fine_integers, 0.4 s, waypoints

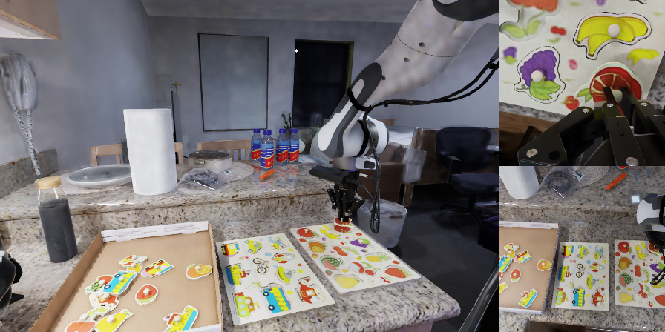R 527 -181 53, -2 -1 -100, 100 2 -2, 12. Camera 10 421 413, 87 -43 -25, -44 -90 0
52712,-18064,5270,-21949,-22372,360,1225

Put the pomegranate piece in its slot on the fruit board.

53370,-19144,2794,-22130,-22429,249,0
